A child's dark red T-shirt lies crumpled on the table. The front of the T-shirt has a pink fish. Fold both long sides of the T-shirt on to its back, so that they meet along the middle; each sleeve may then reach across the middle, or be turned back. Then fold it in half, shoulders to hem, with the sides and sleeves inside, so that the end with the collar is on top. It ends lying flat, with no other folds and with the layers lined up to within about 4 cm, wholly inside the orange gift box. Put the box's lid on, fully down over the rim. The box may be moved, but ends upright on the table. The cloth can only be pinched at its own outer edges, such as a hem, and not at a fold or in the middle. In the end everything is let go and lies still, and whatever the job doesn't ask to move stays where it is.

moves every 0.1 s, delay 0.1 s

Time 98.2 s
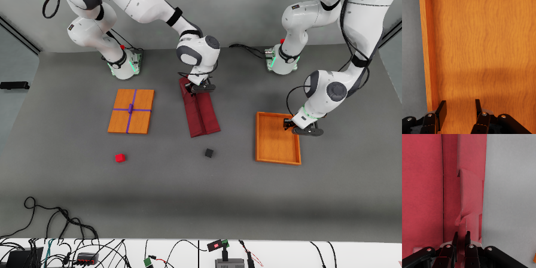C570 R480717389469595492408468475012e405585423 L613722336500600500401500510044e623572417

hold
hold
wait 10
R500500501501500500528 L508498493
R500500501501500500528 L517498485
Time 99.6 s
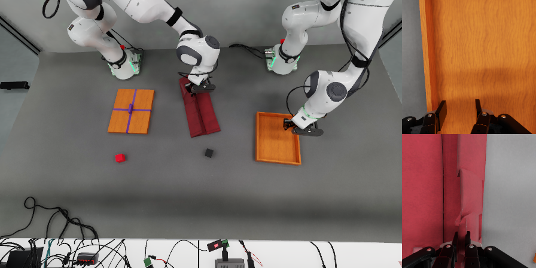C570 R480717389469595492408468475012e405585423 L613722335500600500401499510044e624572417

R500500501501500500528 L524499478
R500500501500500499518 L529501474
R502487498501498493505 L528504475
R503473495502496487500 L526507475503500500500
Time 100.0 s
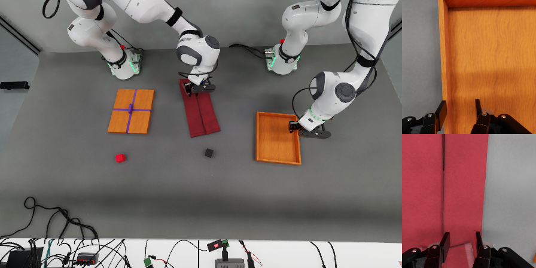C570 R481717389470595492408469475040e405585423 L620719330500600498401500510044e625572416

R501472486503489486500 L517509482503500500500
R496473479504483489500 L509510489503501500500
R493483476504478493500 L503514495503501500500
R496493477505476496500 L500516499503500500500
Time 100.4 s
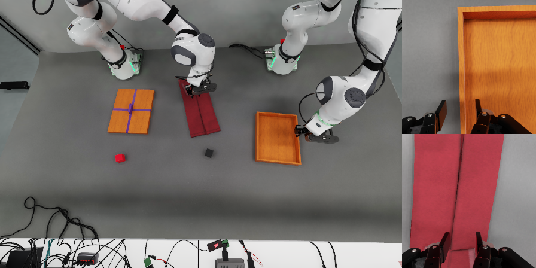C570 R484711384482598493409481463040e401582423 L625719325500600497401501511044e627574413

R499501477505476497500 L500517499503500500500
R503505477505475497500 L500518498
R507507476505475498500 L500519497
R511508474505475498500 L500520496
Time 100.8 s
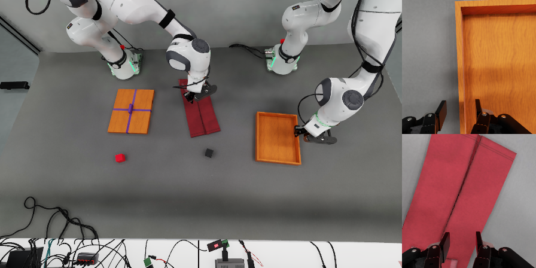C570 R483711375487599494421485440040e399582420 L625722326501600499401501512044e627575411

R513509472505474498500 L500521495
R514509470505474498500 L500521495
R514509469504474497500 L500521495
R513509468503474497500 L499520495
